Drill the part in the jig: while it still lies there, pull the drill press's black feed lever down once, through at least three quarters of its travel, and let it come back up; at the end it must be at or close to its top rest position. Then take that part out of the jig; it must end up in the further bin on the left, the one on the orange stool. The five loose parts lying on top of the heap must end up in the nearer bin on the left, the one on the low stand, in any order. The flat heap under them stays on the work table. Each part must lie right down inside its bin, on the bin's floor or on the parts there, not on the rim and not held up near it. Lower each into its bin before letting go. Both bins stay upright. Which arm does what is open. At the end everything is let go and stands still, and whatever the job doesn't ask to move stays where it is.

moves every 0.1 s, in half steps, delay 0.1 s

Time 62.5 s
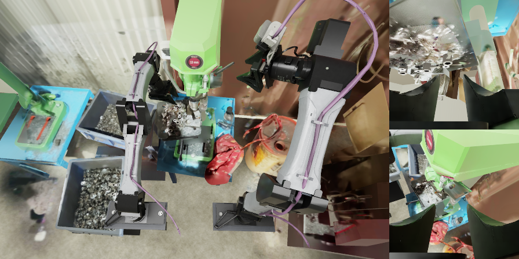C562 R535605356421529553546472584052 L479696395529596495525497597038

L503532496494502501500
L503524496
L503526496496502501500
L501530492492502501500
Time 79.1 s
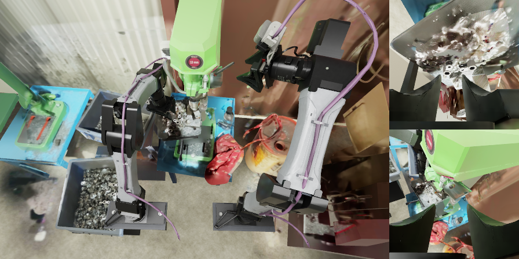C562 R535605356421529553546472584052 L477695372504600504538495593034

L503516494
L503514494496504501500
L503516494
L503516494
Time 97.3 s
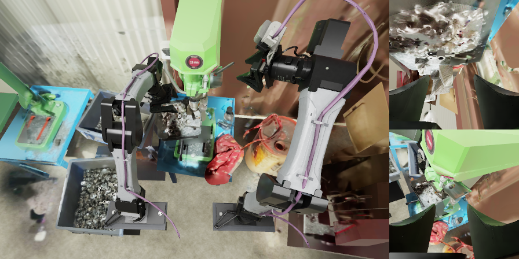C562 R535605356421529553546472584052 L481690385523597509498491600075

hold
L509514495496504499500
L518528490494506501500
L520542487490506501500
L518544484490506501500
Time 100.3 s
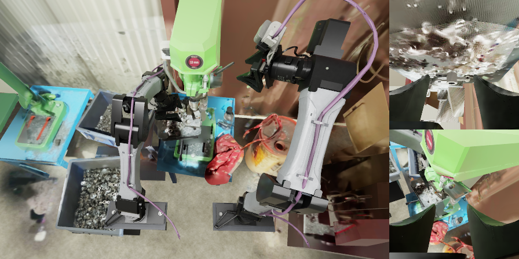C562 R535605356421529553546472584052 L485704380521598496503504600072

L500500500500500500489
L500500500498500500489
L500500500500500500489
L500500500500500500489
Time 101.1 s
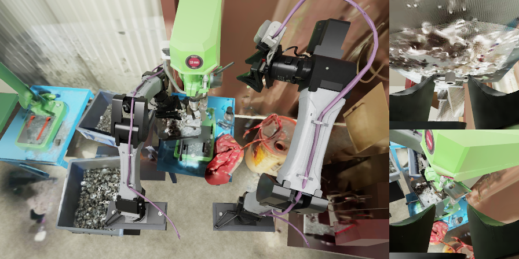C562 R535605356421529553546472584052 L485704380521598496503504600053

L493476507504498499494
L486454512510496499504
L477424519518496499500
L466394525527496498500
L443378514527506498500
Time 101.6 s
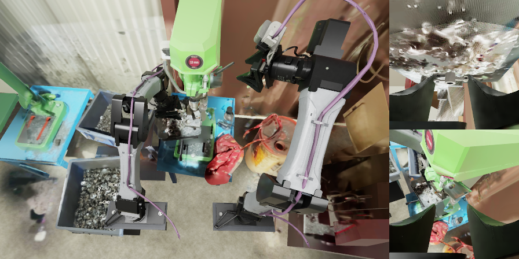C562 R535605356421529553546472584052 L484703381521598497502503600053

L431380500524516499500
L427402485522528503500
L430420480522538503500
L436436464521544505500
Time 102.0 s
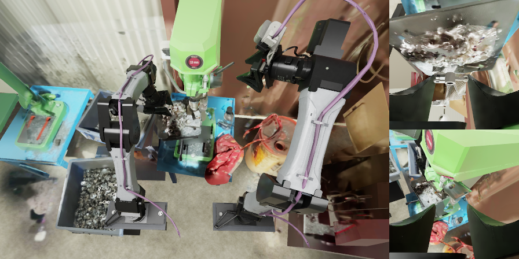C562 R535605356421529553546472584052 L473692378521598499509499600053

L438450453519548507500
L440468441515548508500
L439480435513548508500
L439492435513544508500
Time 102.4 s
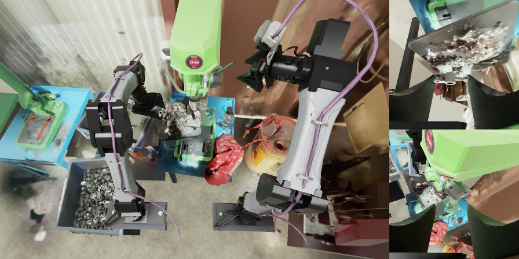C562 R535605356421529553546472584052 L464690370519598499530495595053

L438494436513540508500
L440498443515536508500
L440504443513532508500
L439508445513530508500
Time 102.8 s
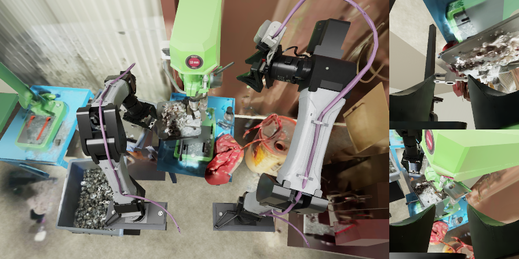C562 R535605356421529553546472584052 L456694358518598496547495588053

L441510445511530508500
L441510445513530508500
L441510445513528508500
L439510445511528508500
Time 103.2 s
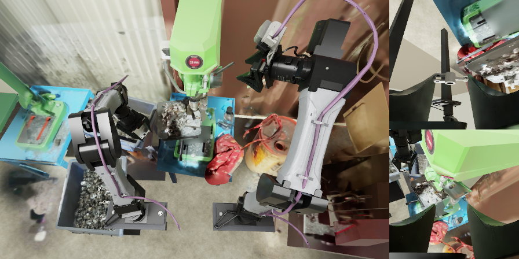C562 R535605356421529553546472584052 L447699348516599496559494581053

L439512445511528510500
L441514445511530510500
L441514445511530510500
L439514447511530510500
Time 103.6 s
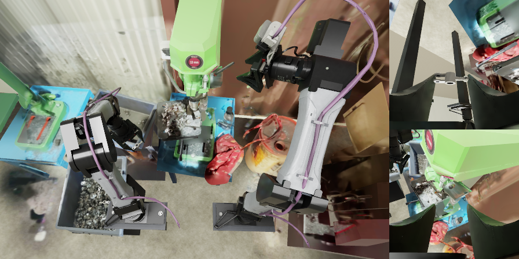C562 R535605356421529553546472584052 L439705338514599495568494573053

L439516445511530510500
L439516445511530510500
L439518445509530509500
L439518447509530509500
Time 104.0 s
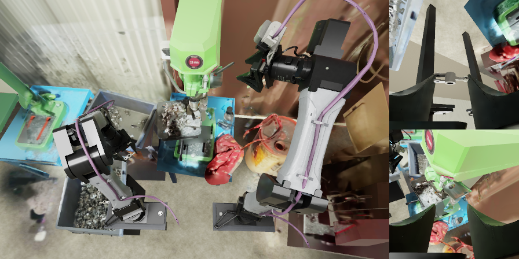C562 R535605356421529553546472584052 L430711328512599496577493564053

L439518445508530511500
L439518445508530511500
L437518444508532511500
L437520444508532511500
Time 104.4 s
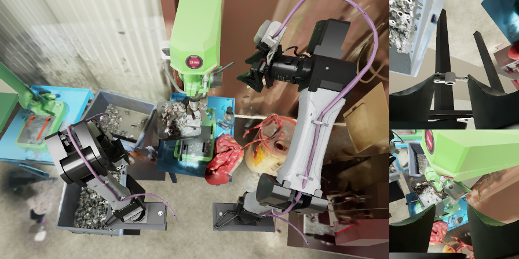C562 R535605356421529553546472584052 L423716319510599496583494555053

L437520444506532511500
L437522444506532511500
L438524442504532511500
L440526439503532508500
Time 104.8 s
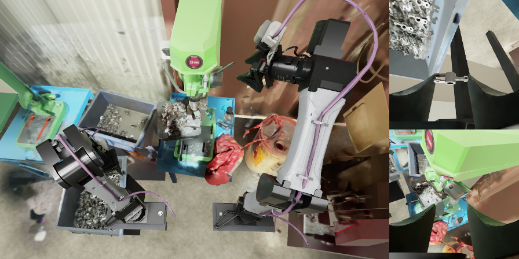C562 R535605356421529553546472584052 L413722309506600499590495543053

L444528437501532506500
L447532436499532506500
L447534436499532506500
L448536438499532506500
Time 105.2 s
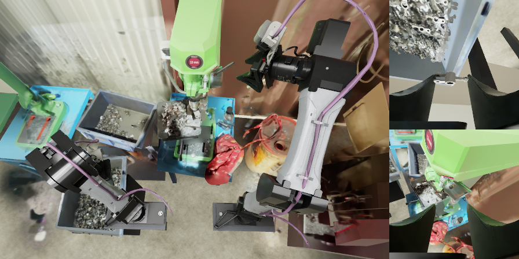C562 R535605356421529553546472584052 L404728299502600500595498531053

L448536438499532506500
L454542441499532504500
L456548443499530504500
L463558450500526502500
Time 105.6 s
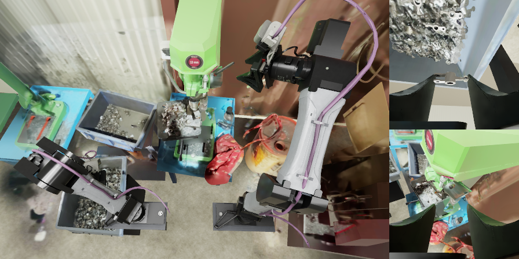C562 R535605356421529553546472584052 L396735290500600501598500519053

L468562457498522502500
L477568464498518502500
L478570473500514502500
L481572479500510502500
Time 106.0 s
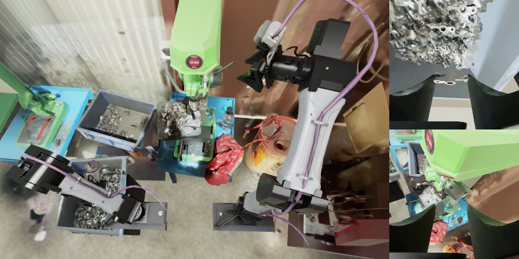C562 R535605356421529553546472584052 L391746284499600501599501511053

L482572487500506502500
L476546497
L472538498
L470536500501500506500
